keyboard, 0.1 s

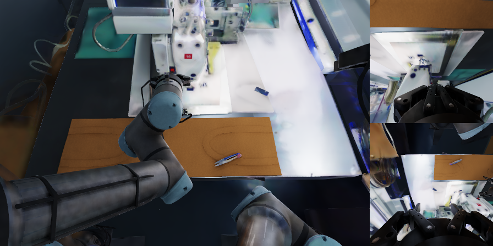R 362 337 307, -1 88 48, -100 0 -1, 88. L -42 577 483, -1 57 82, -100 0 -2, 0. Camera 753, 1 89 46, 100 -1 0

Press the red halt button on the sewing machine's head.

L> w1
